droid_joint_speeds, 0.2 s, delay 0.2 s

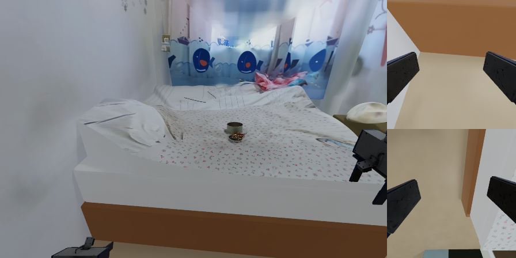R joints -22 45 69 -65 46 125 -93, 545 -541 135, 1 0 -100, 100 -3 1, 86. L joints -78 -89 104 -102 18 45 -21, 572 388 -200, 73 1 -68, 1 -100 -1, 86. Torso joints 138. Base. Camera 107 -1 561, 90 0 -44, 0 -100 0

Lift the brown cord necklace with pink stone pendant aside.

[0.00, 0.00, 0.00, 0.00, 0.00, 0.00, 0.00, 0.00, 0.00, 0.00, 0.00, 0.00, 0.00, 0.00, 0.00, 0.00, 0.000, 0.034, -0.037, 0.09]
